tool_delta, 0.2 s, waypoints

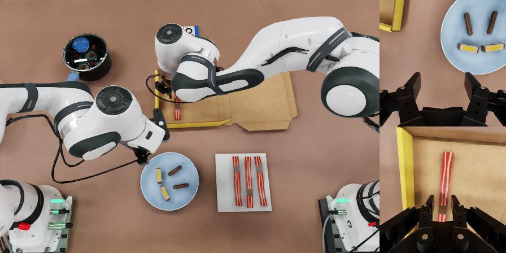R -66 978 510, -1 100 2, 99 1 12, 34. L -161 879 266, -1 100 0, 31 0 -95, 65. Camera 1032, -1 93 36, 100 1 0

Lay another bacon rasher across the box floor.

R424551478499498430501 L500500501500500500499
